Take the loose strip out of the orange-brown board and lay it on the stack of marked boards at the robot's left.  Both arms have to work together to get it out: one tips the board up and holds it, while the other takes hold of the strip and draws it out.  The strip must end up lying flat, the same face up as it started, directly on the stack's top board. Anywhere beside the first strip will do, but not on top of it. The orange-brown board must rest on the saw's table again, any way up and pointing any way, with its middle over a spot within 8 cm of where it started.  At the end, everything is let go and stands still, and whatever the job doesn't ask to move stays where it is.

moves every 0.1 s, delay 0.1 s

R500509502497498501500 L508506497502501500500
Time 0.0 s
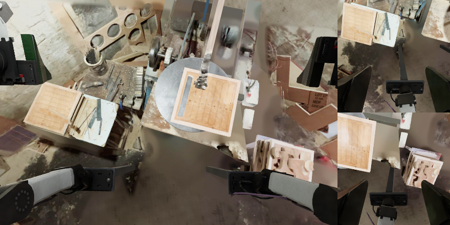C577 R590619298500590543600501497087 L414619303503587549600499497087

R500517504494495503500 L517512494505501499500
R499532506489491506494 L530520489509502499492
R497542508486487509494 L539518488515502499492
R496553506483484514493 L543517490520501498491
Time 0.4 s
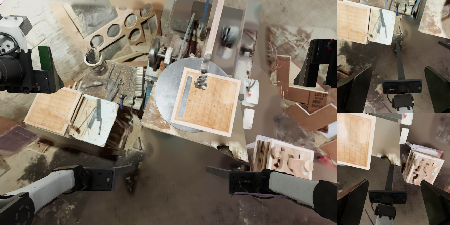C577 R590627298496594533600504501082 L423629298507587548600497491080

R494557504482482517500 L544518494522499498495
R491560500483481521495 L543520498522497497493
R488560496484480524500 L543520500522496497495
R485557491486482528495 L542519502523494496493
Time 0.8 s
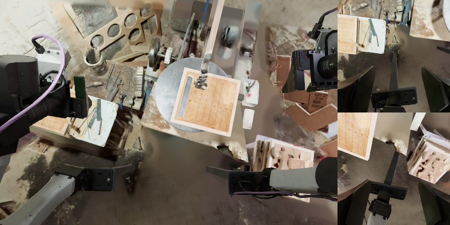C577 R590645299479597512597519512077 L438638291512581557598498483073

R483554489488483531500 L543519502523493495500
R480550484489486533495 L542518502524492493493
R478547482491488535500 L542517503524491492500
R475542479493492537500 L542515503524491491493
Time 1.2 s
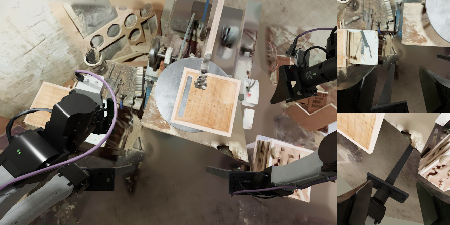C577 R587666294451587490585550520070 L456653286517571568597501475064

R473538478494495538500 L544514504524491490500
R470532476496500539495 L545514504524491489493
R469527477497503540495 L546516504523492489500
R467520477498507540500 L548518503522492489500
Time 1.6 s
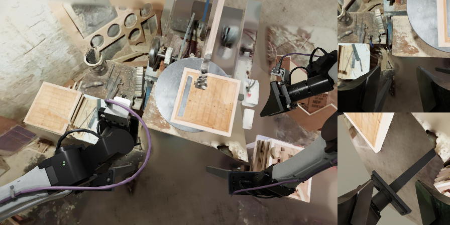C577 R581681285426565481563576517066 L471662282521558579596503472056

R467516479499511539500 L549517502523493488500
R467510481500515538500 L551514501523494486500
R468505484500519536500 L552513500522495485500
R469501488500523533500 L553513500522496485500
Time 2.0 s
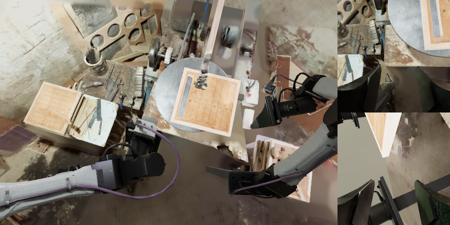C577 R574688278409539486538592510066 L484674280523546586595507471056

R471497490499525531500 L553513499521496485500
R476494495499525526500 L550512499519497486500
R480492499499525522500 L548509499518497487500
R486490503499522516500 L542499501513496487500
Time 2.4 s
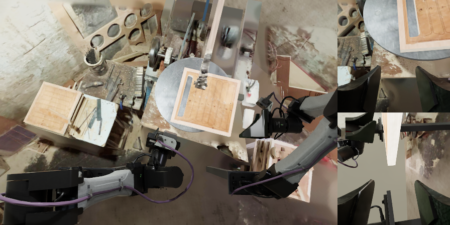C577 R565691271401511507511599504066 L500687277527530591595508469056

R489490505498519513500 L538493501510496487500
R495490507497513509500 L524486502507496489500
R497489507496509507500 L512489502505496493500
R499488506495506506500 L503491501504497497500
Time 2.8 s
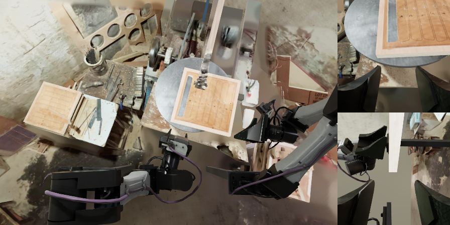C577 R563692271402504518506600506066 L509687277529523593595501470056

R499488505495505506500 L502493501503497499500
R499488504494505506500 L501494501503497499500
R499488503494504506500 L501494501503497500500
R499488503493504506500 L501494501503497500500
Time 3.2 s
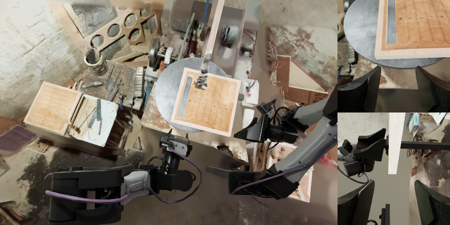C577 R563692272402504519506600508066 L510687277529522593596500470056

R499488503493504506500 L501494501503497500500
R499488503493504506500 L501494501503497500500
R499488503493504506500 L500495501503497500500
R499488502493504506500 L500497500503498500500
R499488502493504506500
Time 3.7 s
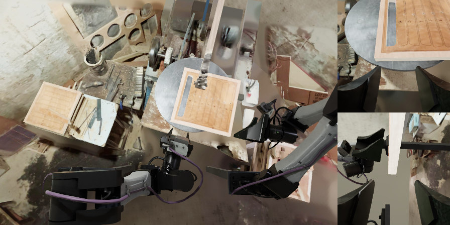C577 R563692272402504520506600508066 L510685278528520594596499472056

R499488502493503506500
R500488502493503506500
R500488501493503506500
R500488501493502506500
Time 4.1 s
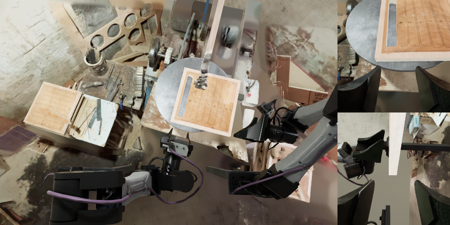C577 R563692272402504521506600508066 L510685278527519594596499472056

R500489501493502506500
R499489501493502506500
R499488501493502506500
R500488501493502506500
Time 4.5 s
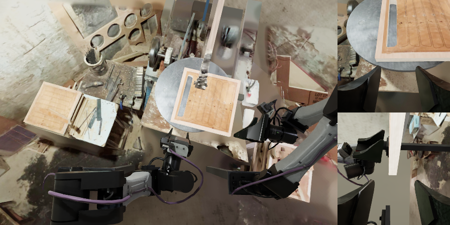C577 R563692272402504521506600508066 L510685278527519594596500473056

R500488501493502506500
R491491505493502506500
R483494508493502506500
R474495511493503506500
R467496513494502505500
R470496513495504504500
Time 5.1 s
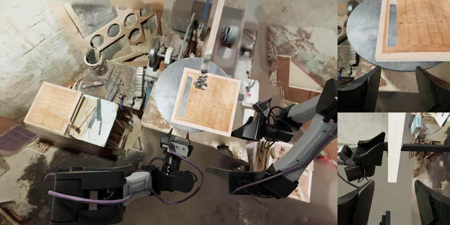C577 R558692274402502520503600506066 L510685278527519594596500473056

R475496514495505503500
R486495511495506503460
R493495508495506503460
R498495506494505502460
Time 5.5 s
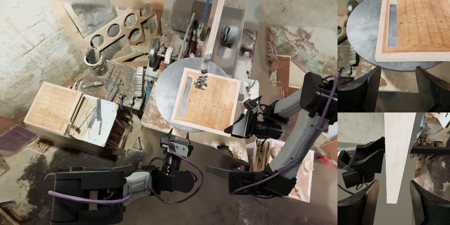C577 R550692276402501519503600507038 L510685278527519594596500473056

R499495503494503503473
R499495502495502502480
R500498503498502501485
R500497503498502501485
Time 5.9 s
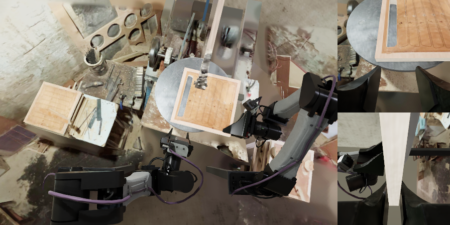C577 R550692276402500522501600503015 L510685278527519594596500473056

R500497503499502501485
R500492504496501501490
R500486504493502502490
R500476505488502503490
R501466507484502503490
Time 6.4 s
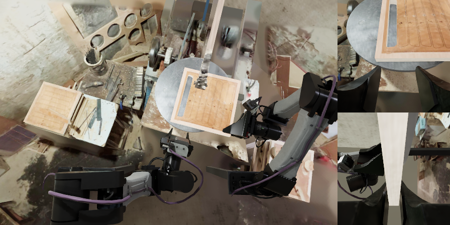C577 R550691276402501522501600501015 L510685278527519594596500473056

R502457510479502505490
R502453512476502505490
R502454514475502506490
R501453514474502506490
